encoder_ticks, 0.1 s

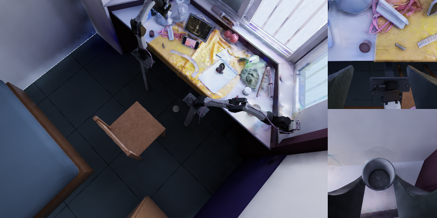R joints -67 148 132 -3 -5 -2, 292 -982 144, 45 -83 -33, -88 -47 1, 45. L joints 11 86 110 -87 5 11, 276 373 310, 45 0 -89, -2 -100 -1, 87. Camera -580 -503 1650, 21 20 -96, 70 -71 0
1287,3731,3550,2011,1993,2025,45,2172,3024,3295,1056,2104,2168,87

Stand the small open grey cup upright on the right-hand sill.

1285,3746,3534,2012,1979,2025,0,2172,3024,3295,1056,2104,2168,87
